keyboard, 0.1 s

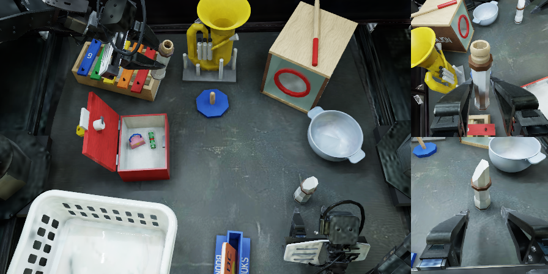R 211 727 196, -2 45 89, 100 4 0, 49. L -91 569 463, 84 54 -5, -19 21 -96, 24. Camera 770, 0 89 45, 100 1 0

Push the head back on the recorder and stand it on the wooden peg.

R> f2 w3 L> x24
